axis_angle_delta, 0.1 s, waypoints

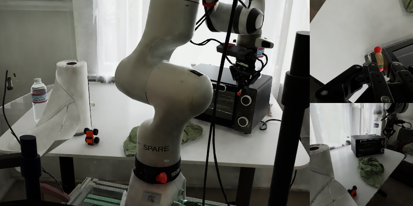R 539 -177 214, -3 1 -100, 63 77 -1, 15. Camera -761 -198 679, 89 25 -38, 27 -96 0

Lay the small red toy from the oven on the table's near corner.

position: -0.8 -3.1 -2.0; rotation: -0.29 -0.92 0.27 1.4; gripper: 0.0
